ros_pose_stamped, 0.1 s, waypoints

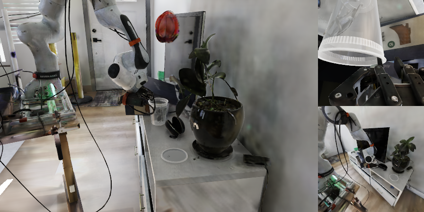R 503 -202 142, 67 39 -63, -53 85 -4, 28. Camera -1 -1367 567, 41 84 -35, 90 -44 0
pose: {position: {x: 0.5028, y: -0.2020, z: 0.1419}, orientation: {x: -0.257, y: 0.865, z: 0.103, w: 0.419}}
gripper: {position: 0.0276}

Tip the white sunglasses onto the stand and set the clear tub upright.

pose: {position: {x: 0.5085, y: -0.2067, z: 0.1328}, orientation: {x: -0.262, y: 0.858, z: 0.103, w: 0.429}}
gripper: {position: 0.0277}
